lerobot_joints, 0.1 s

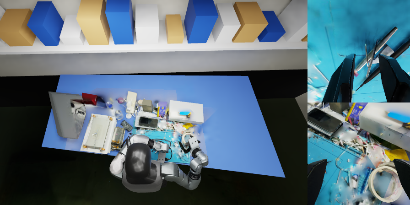R joints 9 -37 -66 -49 15 74 84, 177 -268 204, 73 37 -57, 42 -91 -5, 82. L joints -98 -12 -103 17 4 9 -72, 134 -114 28, 2 10 -99, 16 98 10, 28. Camera 18 -40 1157, 41 -2 -91, -1 -100 2
{"right_j1.pos": 8.7, "right_j2.pos": -36.7, "right_j3.pos": -66.1, "right_j4.pos": -49.2, "right_j5.pos": 15.3, "right_j6.pos": 73.7, "right_j7.pos": 83.9, "right_grip.pos": 100, "left_j1.pos": -97.6, "left_j2.pos": -12.1, "left_j3.pos": -103.3, "left_j4.pos": 17.0, "left_j5.pos": 3.7, "left_j6.pos": 9.1, "left_j7.pos": -72.3, "left_grip.pos": 34}

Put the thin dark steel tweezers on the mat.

{"right_j1.pos": 8.7, "right_j2.pos": -36.7, "right_j3.pos": -66.1, "right_j4.pos": -49.2, "right_j5.pos": 15.3, "right_j6.pos": 73.7, "right_j7.pos": 83.9, "right_grip.pos": 100, "left_j1.pos": -96.6, "left_j2.pos": -12.9, "left_j3.pos": -104.3, "left_j4.pos": 19.1, "left_j5.pos": 3.4, "left_j6.pos": 8.3, "left_j7.pos": -72.8, "left_grip.pos": 33}
